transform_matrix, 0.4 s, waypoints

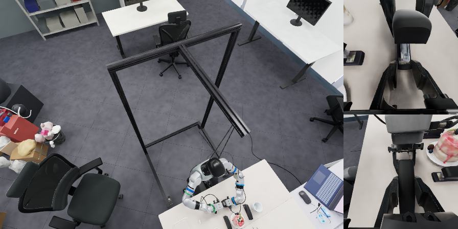R 273 -27 62, 14 78 -61, 98 -19 -2, 27. L 281 9 12, -15 -75 -65, -98 19 1, 31. Camera 138 -433 1800, -44 23 -87, 47 88 0
right matrix: 0.132 0.981 0.143 0.273 0.597 -0.193 0.779 -0.027 0.791 -0.017 -0.611 0.062; gripper: 0.027
left matrix: -0.116 -0.982 -0.151 0.281 -0.636 0.190 -0.748 0.009 0.763 0.009 -0.647 0.012; gripper: 0.031

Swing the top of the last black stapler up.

right matrix: 0.108 0.983 0.150 0.267 0.502 -0.185 0.845 -0.059 0.858 -0.016 -0.513 0.097; gripper: 0.022
left matrix: -0.102 -0.983 -0.151 0.282 -0.645 0.181 -0.742 0.011 0.757 0.022 -0.653 0.012; gripper: 0.018
